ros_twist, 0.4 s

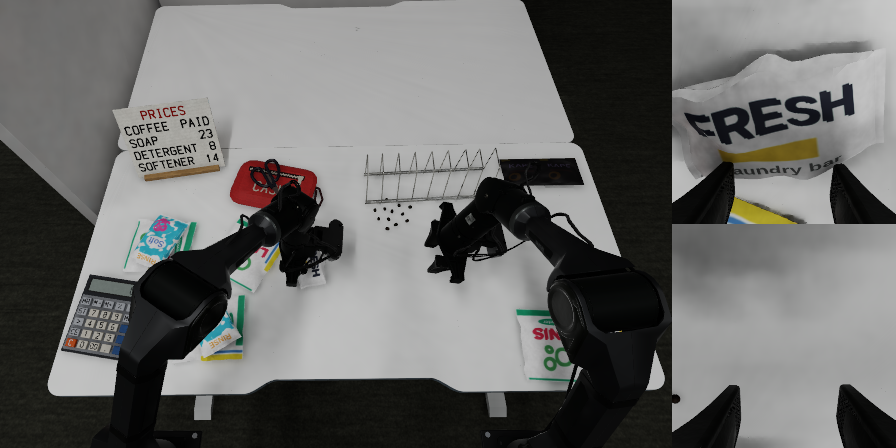R 366 -192 75, -1 31 -95, -100 1 2, 52. L 379 94 33, 2 10 -100, -100 6 -2, 52. Camera 14 -7 861, 48 2 -88, 0 -100 -2

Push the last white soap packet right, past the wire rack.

right_twist: {linear: {x: 0.000, y: 0.000, z: 0.000}, angular: {x: 0.00, y: 0.00, z: 0.00}}
right_gripper: {position: 0.052}
left_twist: {linear: {x: -0.004, y: -0.077, z: -0.001}, angular: {x: -0.13, y: 0.01, z: 0.06}}
left_gripper: {position: 0.052}
